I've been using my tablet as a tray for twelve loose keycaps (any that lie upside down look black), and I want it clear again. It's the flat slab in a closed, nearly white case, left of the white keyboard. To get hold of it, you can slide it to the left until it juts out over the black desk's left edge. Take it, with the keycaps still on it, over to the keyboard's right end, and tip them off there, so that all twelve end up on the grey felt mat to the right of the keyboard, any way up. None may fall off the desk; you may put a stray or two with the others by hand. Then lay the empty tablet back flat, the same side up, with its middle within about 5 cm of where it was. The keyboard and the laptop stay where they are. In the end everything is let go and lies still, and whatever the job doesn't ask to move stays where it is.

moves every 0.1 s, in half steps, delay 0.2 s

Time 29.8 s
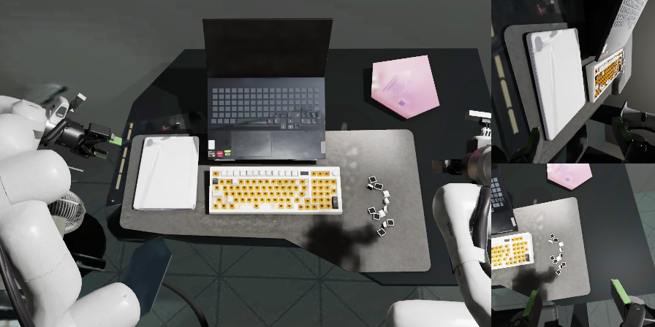C560 R622807423498587549600504497087e606765273 L410875476581558499558419499088e387763387

hold
hold
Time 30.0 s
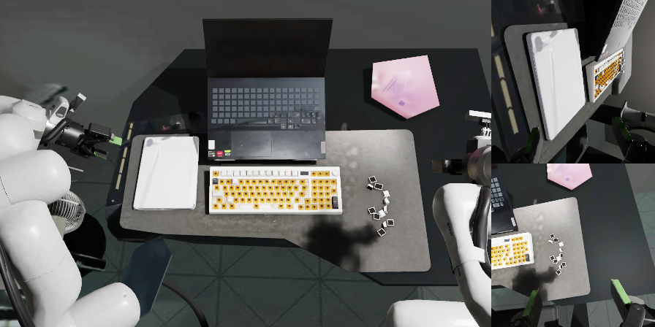C560 R622807423498587549600504497087e606765273 L410875476581558499558419499088e387763387

hold
hold
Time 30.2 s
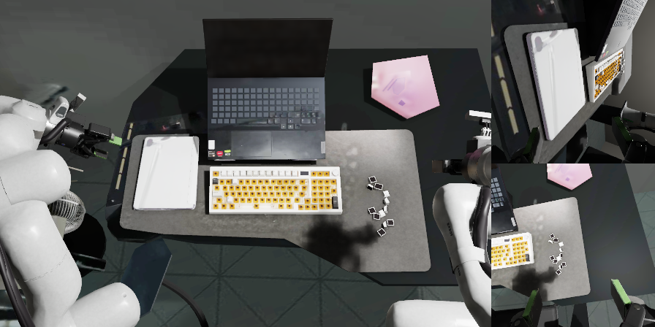C560 R622807423498587549600504497087e606765273 L410875476581558499558419499088e387763387

hold
hold
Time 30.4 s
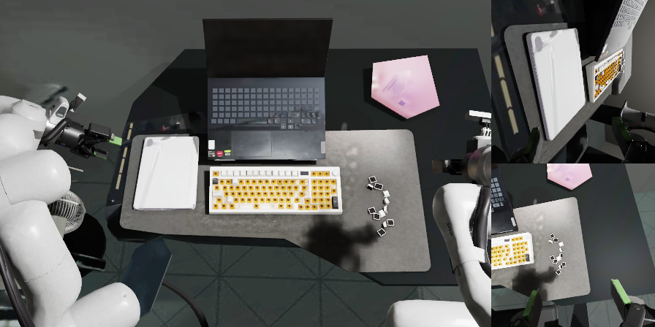C560 R622807423498587549600504497087e606765273 L410875476581558499558419499088e387763387

done
